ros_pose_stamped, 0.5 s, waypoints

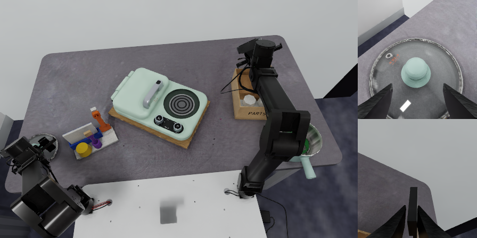R 502 -416 253, 89 -31 -32, -8 -81 57, 13. L 218 508 74, 55 52 -66, 68 -73 0, 58. Camera -146 -44 865, 50 -3 -87, -9 -100 -1
right_pose: {position: {x: 0.5021, y: -0.4165, z: 0.2527}, orientation: {x: 0.803, y: 0.127, z: 0.512, w: 0.276}}
right_gripper: {position: 0.0135}
left_pose: {position: {x: 0.2179, y: 0.5082, z: 0.0741}, orientation: {x: -0.848, y: -0.333, z: -0.383, w: 0.154}}
left_gripper: {position: 0.0579}

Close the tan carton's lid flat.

right_pose: {position: {x: 0.5076, y: -0.3694, z: 0.2047}, orientation: {x: 0.780, y: 0.222, z: 0.462, w: 0.360}}
right_gripper: {position: 0.0196}
left_pose: {position: {x: 0.2180, y: 0.5080, z: 0.0742}, orientation: {x: -0.848, y: -0.333, z: -0.383, w: 0.153}}
left_gripper: {position: 0.0588}
